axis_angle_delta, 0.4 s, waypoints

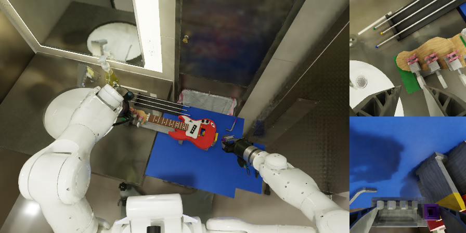R 405 -319 75, 65 36 -67, -26 93 25, 58. L 524 166 171, 37 -3 -93, -65 -72 -24, 28. Camera 40 -39 1083, 44 -2 -90, -2 -100 1

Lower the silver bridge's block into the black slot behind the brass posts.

right position: 2.3 2.4 4.7; rotation: 0.66 0.42 -0.61 25.4; gripper: 1.7
left gripper: 2.9
